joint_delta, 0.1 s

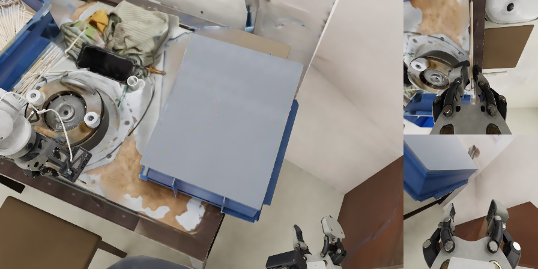R joints -101 -33 60 -121 -100 21 7, 394 -169 155, 90 43 -12, 38 -59 71, 76. L joints -77 -11 97 -111 57 -55 -16, 292 404 133, 0 -17 -99, -100 6 0, 6. Camera 180 -4 996, 34 14 -93, 38 -92 0

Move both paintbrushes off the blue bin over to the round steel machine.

R509487475543449510458497 L497501555540567532577494
